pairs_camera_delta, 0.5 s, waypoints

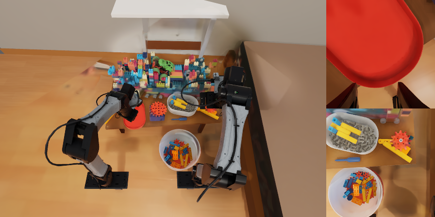R 218 -30 740, -1 3 100, 100 -2 1, 98. L -181 46 952, 5 36 93, 85 47 -23, 38. Camera 1233, 0 -50 -86

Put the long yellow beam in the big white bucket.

R: position x=+0 y=+0 z=+0 rotation rx=+0.1 ry=+0.0 rz=+0.0 | L: position x=-90 y=-50 z=-7 rotation rx=+0.9 ry=+2.2 rz=-0.9
